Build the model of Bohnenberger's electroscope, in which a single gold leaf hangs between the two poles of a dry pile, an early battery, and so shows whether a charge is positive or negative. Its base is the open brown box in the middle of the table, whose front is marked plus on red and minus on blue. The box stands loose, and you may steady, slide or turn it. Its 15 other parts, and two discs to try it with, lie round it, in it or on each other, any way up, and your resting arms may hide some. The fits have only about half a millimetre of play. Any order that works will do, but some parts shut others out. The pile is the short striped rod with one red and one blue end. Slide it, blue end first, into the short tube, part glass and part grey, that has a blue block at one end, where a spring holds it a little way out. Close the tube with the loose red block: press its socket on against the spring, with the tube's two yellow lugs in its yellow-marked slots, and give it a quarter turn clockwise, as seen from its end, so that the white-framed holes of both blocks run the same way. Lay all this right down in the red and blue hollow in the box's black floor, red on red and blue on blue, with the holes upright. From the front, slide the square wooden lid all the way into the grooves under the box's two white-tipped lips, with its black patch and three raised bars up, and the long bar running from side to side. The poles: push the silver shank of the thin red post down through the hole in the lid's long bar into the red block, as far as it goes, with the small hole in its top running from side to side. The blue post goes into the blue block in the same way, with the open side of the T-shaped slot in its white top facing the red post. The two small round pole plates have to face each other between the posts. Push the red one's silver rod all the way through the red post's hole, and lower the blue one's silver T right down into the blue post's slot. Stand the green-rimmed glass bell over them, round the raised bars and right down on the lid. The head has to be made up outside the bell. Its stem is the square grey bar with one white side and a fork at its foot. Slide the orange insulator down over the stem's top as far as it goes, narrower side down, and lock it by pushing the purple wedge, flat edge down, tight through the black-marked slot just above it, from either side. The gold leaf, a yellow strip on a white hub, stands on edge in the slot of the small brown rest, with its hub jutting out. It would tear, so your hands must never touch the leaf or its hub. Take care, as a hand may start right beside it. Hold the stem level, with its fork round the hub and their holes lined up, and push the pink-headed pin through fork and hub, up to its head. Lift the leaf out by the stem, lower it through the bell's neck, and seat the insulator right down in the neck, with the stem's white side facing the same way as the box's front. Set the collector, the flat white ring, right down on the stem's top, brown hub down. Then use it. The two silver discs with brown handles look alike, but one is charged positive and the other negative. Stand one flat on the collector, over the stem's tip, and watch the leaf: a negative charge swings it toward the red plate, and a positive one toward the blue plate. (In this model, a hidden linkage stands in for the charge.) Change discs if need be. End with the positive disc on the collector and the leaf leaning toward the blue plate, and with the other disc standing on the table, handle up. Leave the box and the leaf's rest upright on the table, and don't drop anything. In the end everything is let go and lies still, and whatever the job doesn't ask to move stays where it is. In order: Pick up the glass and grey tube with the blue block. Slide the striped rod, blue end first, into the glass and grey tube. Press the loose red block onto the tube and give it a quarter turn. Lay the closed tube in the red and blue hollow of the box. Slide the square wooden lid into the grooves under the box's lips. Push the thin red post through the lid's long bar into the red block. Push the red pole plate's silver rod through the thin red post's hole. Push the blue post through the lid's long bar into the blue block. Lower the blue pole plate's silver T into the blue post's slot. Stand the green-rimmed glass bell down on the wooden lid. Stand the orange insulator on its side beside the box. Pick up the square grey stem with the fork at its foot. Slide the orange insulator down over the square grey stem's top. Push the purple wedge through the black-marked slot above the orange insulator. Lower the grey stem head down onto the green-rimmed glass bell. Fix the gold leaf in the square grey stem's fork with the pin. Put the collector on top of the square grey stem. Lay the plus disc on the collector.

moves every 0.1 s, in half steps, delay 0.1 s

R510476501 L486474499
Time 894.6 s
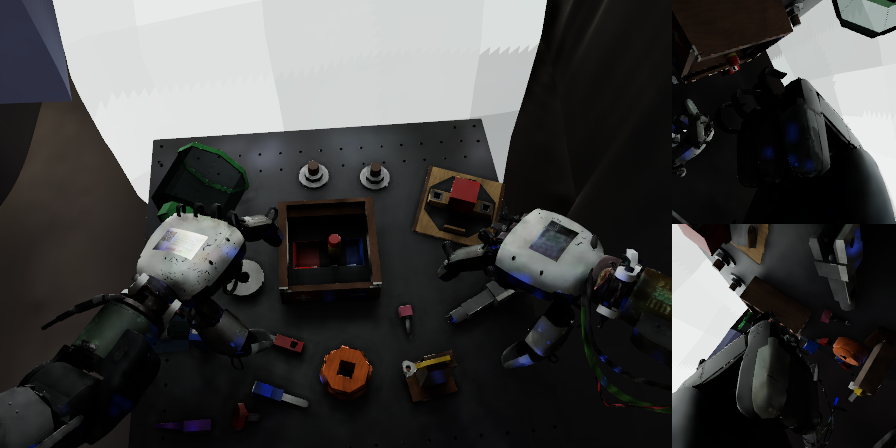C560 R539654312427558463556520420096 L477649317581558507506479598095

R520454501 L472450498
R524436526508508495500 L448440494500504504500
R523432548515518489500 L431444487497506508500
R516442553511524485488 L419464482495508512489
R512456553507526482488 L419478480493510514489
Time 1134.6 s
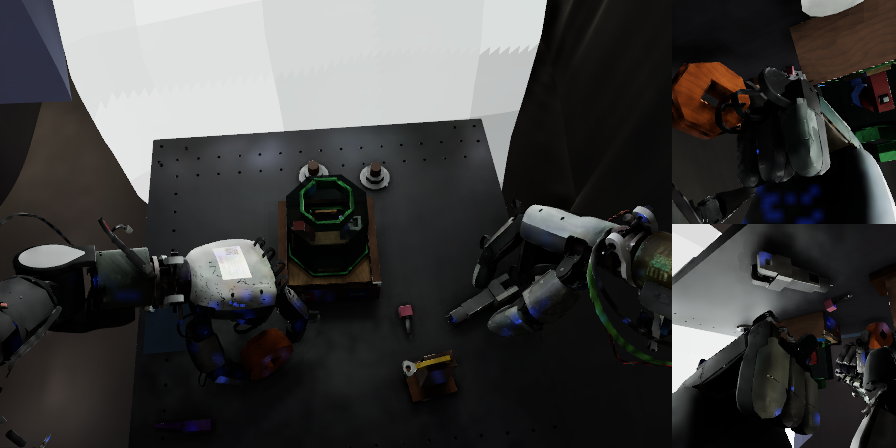C560 R541647313408533479510467406046 L477661302548563439579500562055

R512506523527474486500
R512506525527474486500
R514504527525476488500
R514504529525476488500
R516506529525474486500
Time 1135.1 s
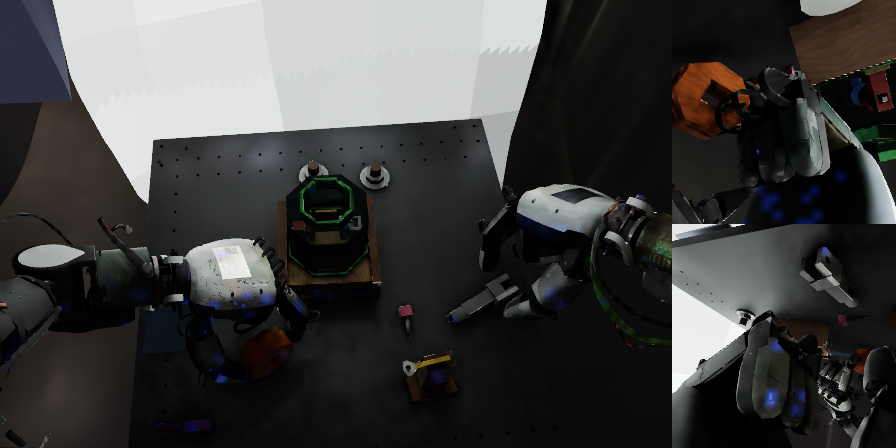C560 R545649319422553468531489406046 L477661302548563439579500562055

R516508527525474484500
R514514523523474484500
R511518519517478487500
R505516512511484493500
R501516508504494496500
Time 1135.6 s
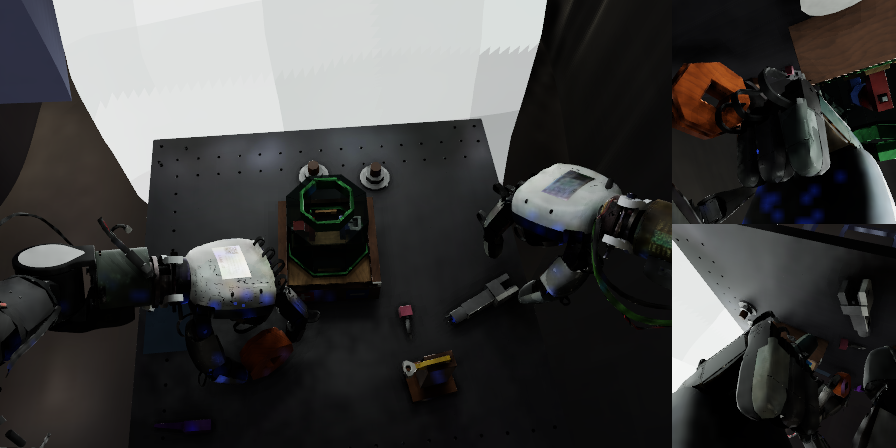C560 R549652324435567464548499412046 L477661302548563439579500562055

R500516504
R500516500
R500516500
R500516500
R498516500500500500500
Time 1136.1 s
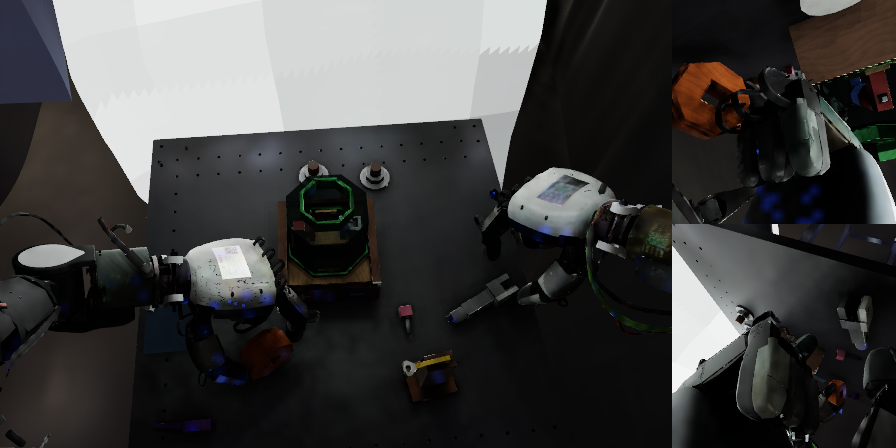C560 R549656324437569464549500413046 L477661302548563439579500562055

R498510500
R498504500
hold
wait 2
R498516500 L500502500
R498530498502498500500 L500504500500500502490
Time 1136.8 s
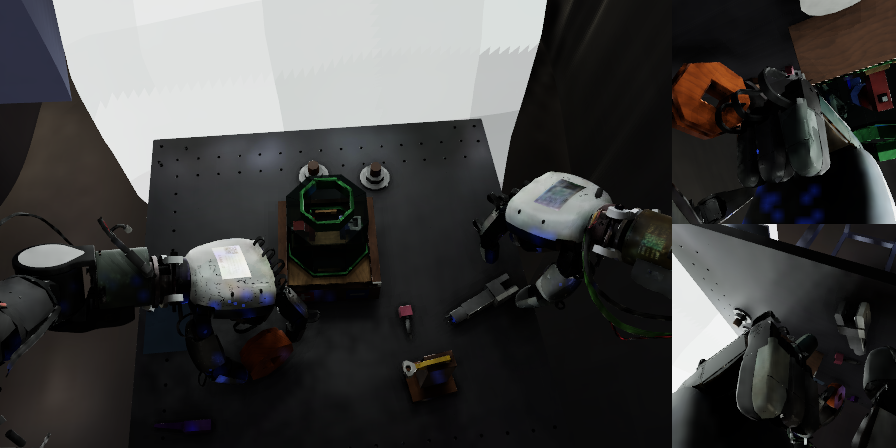C560 R549657325437569464550500413046 L477661302548563439579500562055

R496534494 L500506500
R496528494 L500508500
R496522498 L502506500502500502490
R498518500 L500506500
R498518500 L500506498
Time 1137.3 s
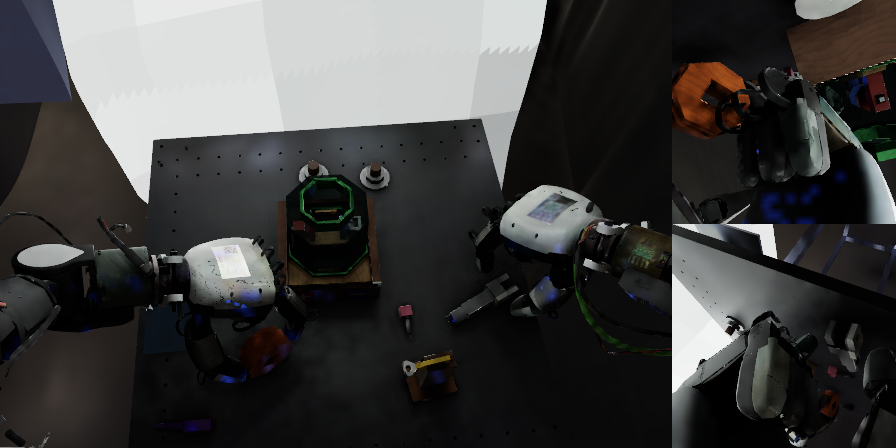C560 R549664324437569464550501414046 L476661302547564440579500562055

R498514500 L500506496
R496508498498500500484 L502506498
R496502496500500500484 L502508498
R498500498500500500484 L502508498
R498500496500500500490 L502508496
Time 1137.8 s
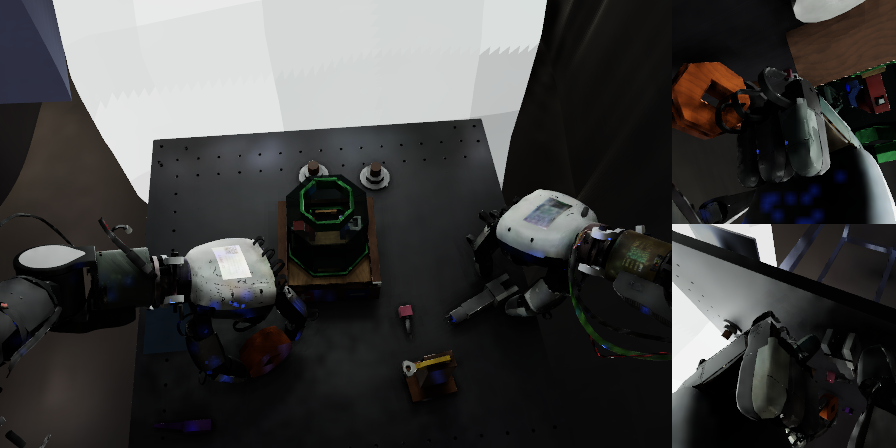C560 R549666324437569464550501414033 L477662302547565440579500562055

R498500498500500500490 L500508498
R498500498498500500493 L500508498
R500500498500500500492 L500506498
R500500500500500500494 L502504498
hold
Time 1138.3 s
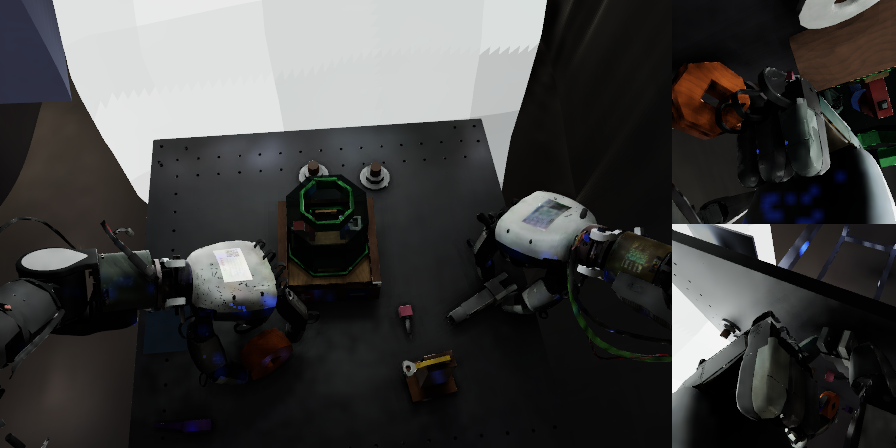C560 R548666324437569464550501414025 L476663302547565440579500562055

hold
L500504498
R500500500500500500479 L500504498
hold
hold
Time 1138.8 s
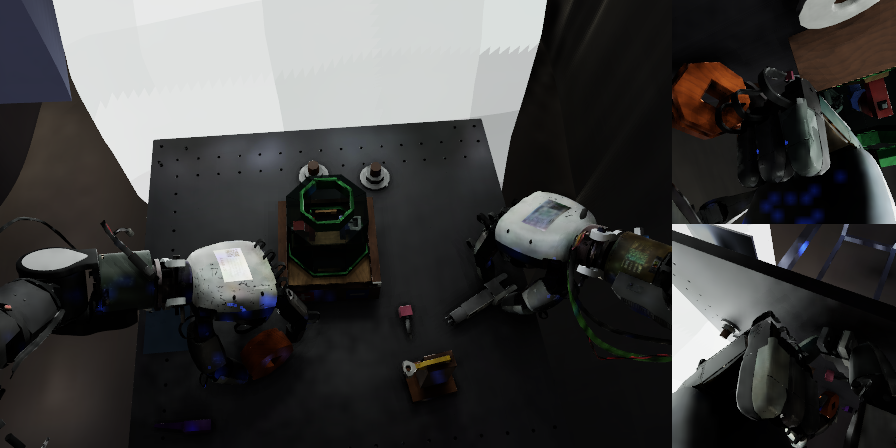C560 R548666324437569464550501414025 L477663302548564440578500562055

hold
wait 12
L500500500500500502509
hold
hold
hold
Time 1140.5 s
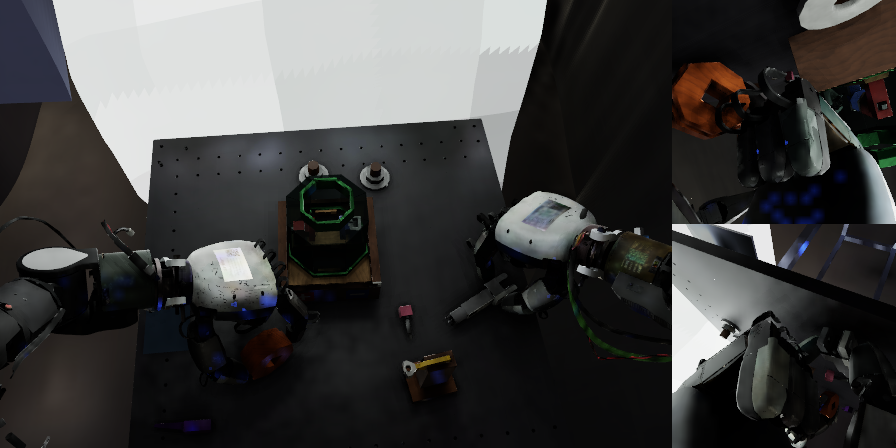C560 R548666324437569464550501414025 L477663302547564440578500562055

hold
L500500502500500500524
L500500502500500500524
L500500500500500500516
L500496500500498498510
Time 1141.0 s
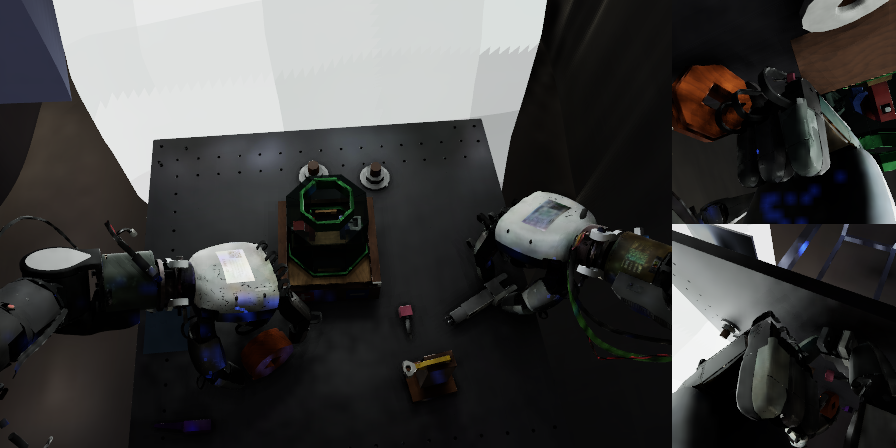C560 R548666324437569464550501414025 L477663302546565440579501562066

L498496502500498498507
L498496502500500498506
L500494502500500498505
L500494502
L500494502
L500494502
L500494502
L500482502511498509500
L500472502525498518500
